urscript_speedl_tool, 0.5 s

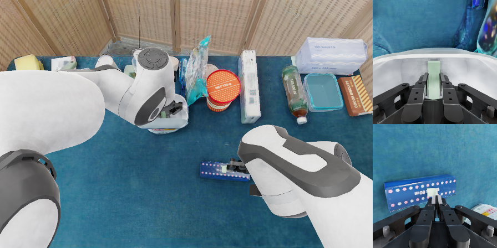R 144 738 147, -46 88 14, -88 -48 8, 2. L -71 787 342, 0 100 2, 100 0 1, 16. Camera 835, 1 93 36, 100 -1 0

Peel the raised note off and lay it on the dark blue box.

speedl(in_tool([0.003, -0.006, 0.011, 0.00, 0.00, 0.00]), a=5) # right
rq_move(254) # right
speedl(in_tool([-0.001, -0.001, 0.008, 0.00, 0.00, 0.00]), a=5) # left
rq_move(254) # left
